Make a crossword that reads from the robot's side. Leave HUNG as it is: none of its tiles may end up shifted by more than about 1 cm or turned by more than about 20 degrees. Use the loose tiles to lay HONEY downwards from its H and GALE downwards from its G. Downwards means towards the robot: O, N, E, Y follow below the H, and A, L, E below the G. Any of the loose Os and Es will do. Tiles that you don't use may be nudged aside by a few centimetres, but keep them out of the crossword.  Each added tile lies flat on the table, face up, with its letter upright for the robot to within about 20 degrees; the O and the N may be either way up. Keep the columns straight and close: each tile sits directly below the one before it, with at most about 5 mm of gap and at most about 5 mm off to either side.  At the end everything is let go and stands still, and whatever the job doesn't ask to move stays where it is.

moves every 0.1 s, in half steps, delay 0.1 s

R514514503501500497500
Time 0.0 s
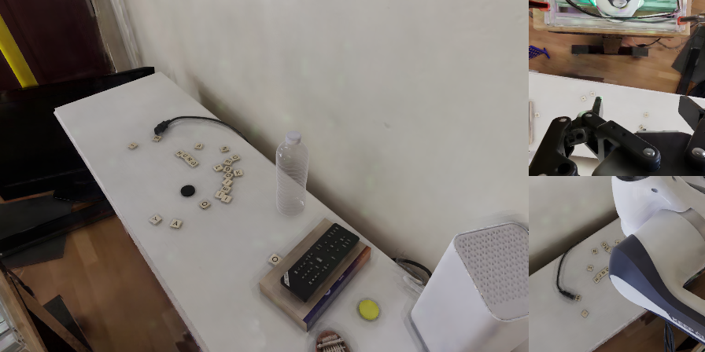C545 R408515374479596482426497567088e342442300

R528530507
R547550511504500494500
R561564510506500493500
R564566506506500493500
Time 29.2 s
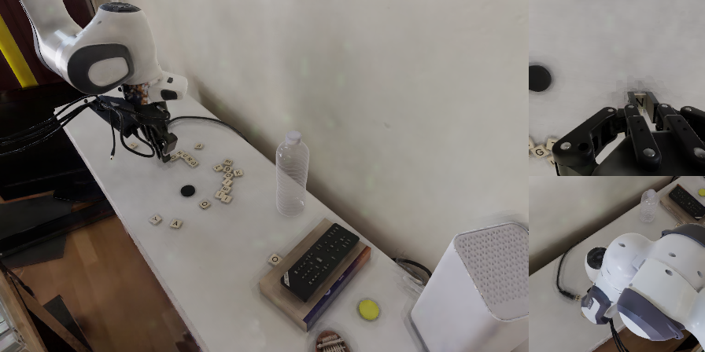C545 R432637409500600499427501568018e399472372

hold
R499504498
R498510501
R498514501
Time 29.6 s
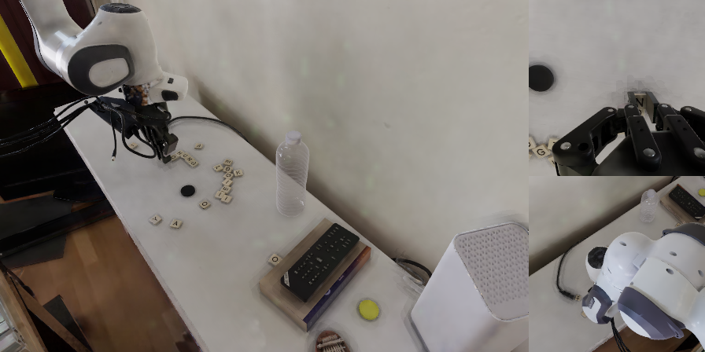C545 R432637408500600499426501568018e399472372

R498516501
R499514503
R501512504
R502508506
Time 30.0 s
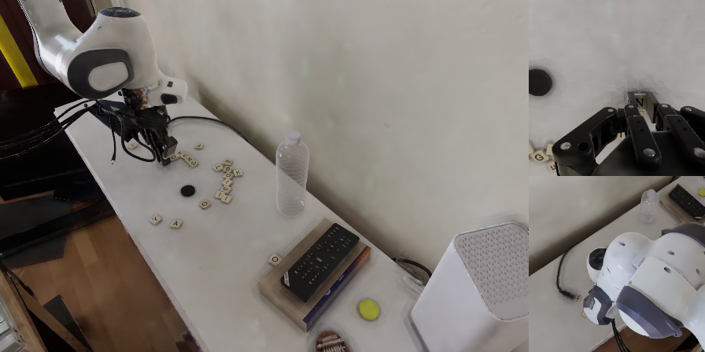C545 R431639407500600499426501568018e400473373

R502508506
R503508508
R505508507
R505506507
R505506507
R505504509
R505504509
R503504508
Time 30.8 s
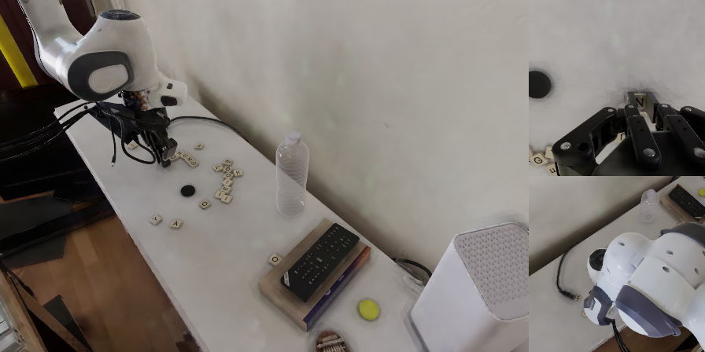C545 R431639408500600500426501568018e400474373

R501504504
hold
hold
hold
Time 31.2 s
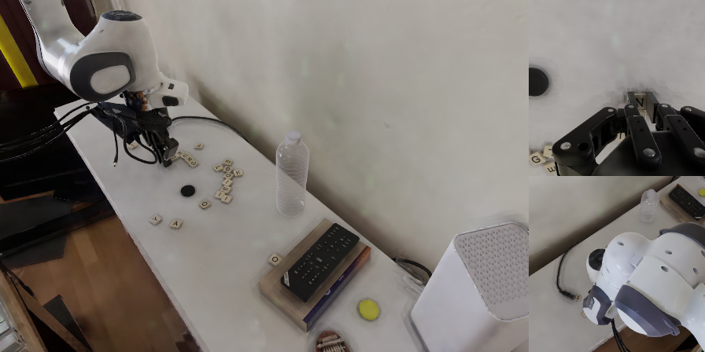C545 R432640408500600500426500568018e400475373

hold
R500500500500500500516
R500500500500500500516
R500488500500500500516
R500474500500500500508
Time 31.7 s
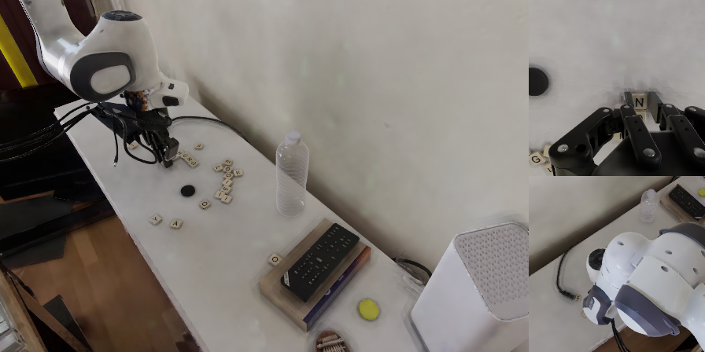C545 R432640408500600500426500568034e400474373

R500460500500502500500
R497446499501504502500
R497442497499518503500
R495440493499530503500
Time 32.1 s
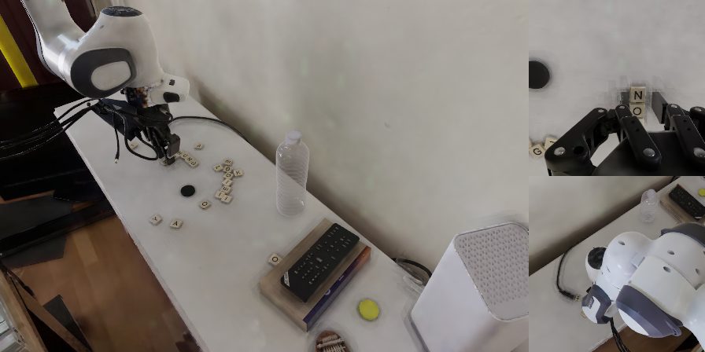C545 R433637410501600501427500568034e400473372

R495448493499544503500
R496456495496552501500
R499468496496558501500
R500476500496560501500
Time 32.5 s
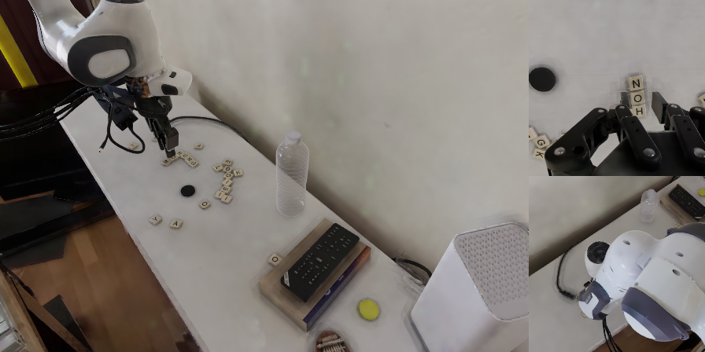C545 R435632410500600501444499583034e398469371

R502482506496560501500
R505484509498560501500
R509486512498560501500
R509488512498560501500
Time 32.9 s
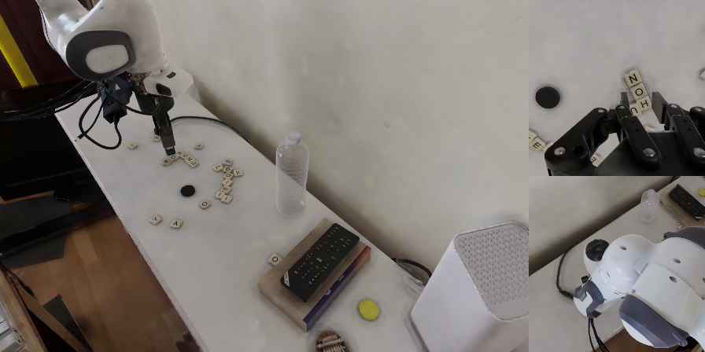C545 R436631411501600501469499595034e395469372

R509490512497560503500
R509492514497560503500
R510496516496560501500
R512498515498560501500
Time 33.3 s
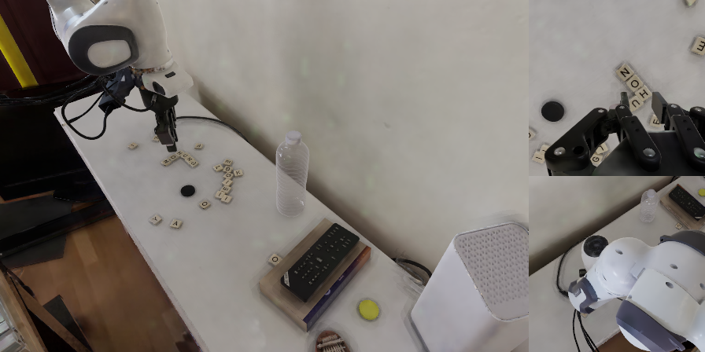C545 R438630413500600501496499600034e393469373

R510500516498560501500
R509500514498560501500
R512500515496562501500
R512500515496562501500
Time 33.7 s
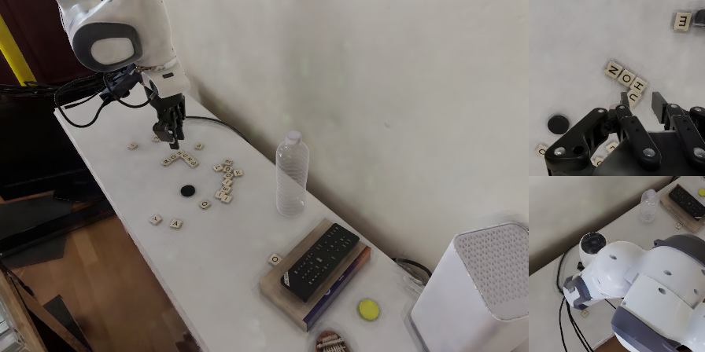C545 R441630415500600501524499597034e391470376

R513498517498560501500
R511500517498560501500
R511500517499560503500
R511500517499560503500
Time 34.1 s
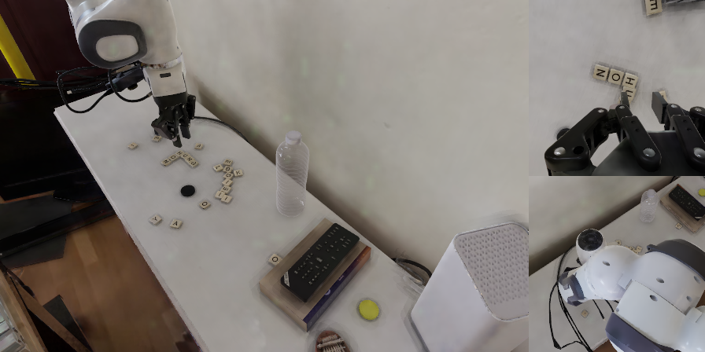C545 R443630417501600500550499586034e389472378

R513498517499560503500
R513498517498560501500
R511498517498562501500
R509498520498562501500
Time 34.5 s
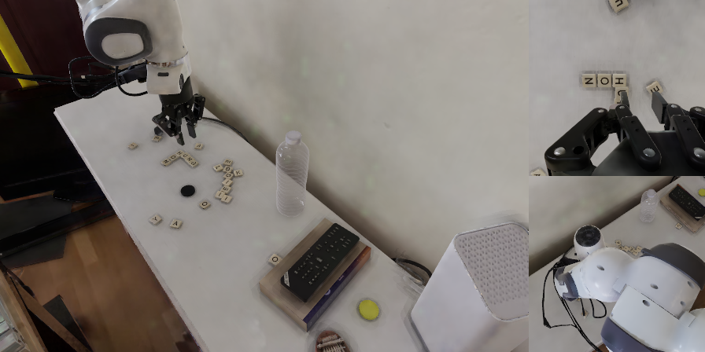C545 R446630419500600500573499569034e388474380

R509498520499560503500
R511498519499560503500
R511498519499560503500
R511498519500562500500
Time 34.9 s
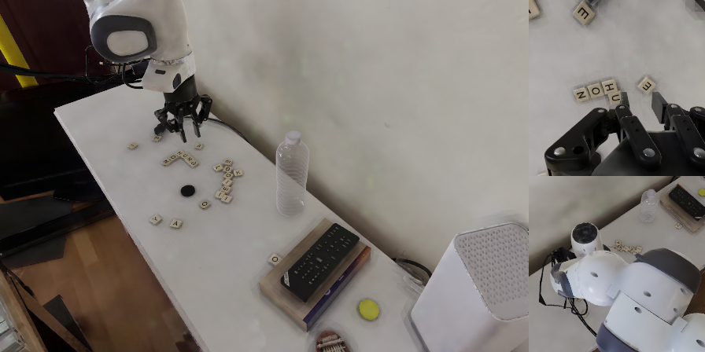C545 R448630421500600500589500546034e386476382

R509500520500562500500
R507502519498560501500
R506506517498560501500
R506508515498560501500
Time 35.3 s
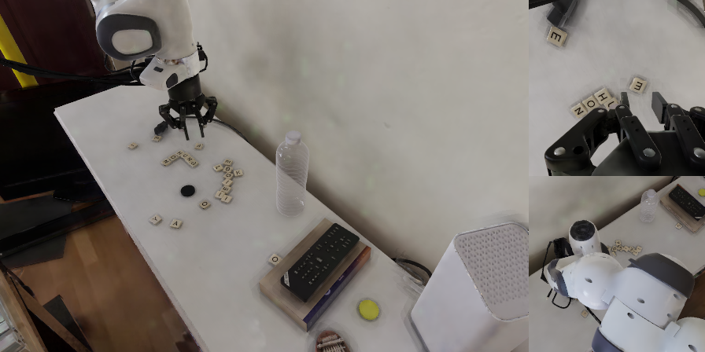C545 R450631422500600500598500519034e384478385

R503510514501556502500
R502512512501552502500
R500508511501540502500
R500506511500532500500
